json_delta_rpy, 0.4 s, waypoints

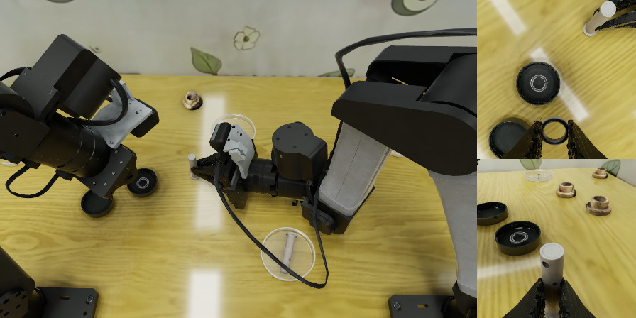R 233 77 31, 26 94 -23, 96 -27 0, 12. L 184 176 99, 29 -21 -93, -58 -82 1, 20. Camera -86 1 564, 54 2 -84, 2 -100 0

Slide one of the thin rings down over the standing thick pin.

{"right": {"position": {"x": -0.4, "y": -0.5, "z": 0.1}, "rotation": {"roll": -0.3, "pitch": 0.7, "yaw": 0.0}, "grip": 0.00}, "left": {"position": {"x": 33.5, "y": -71.3, "z": 2.0}, "rotation": {"roll": -6.0, "pitch": -8.6, "yaw": -7.2}, "grip": 0.00}}
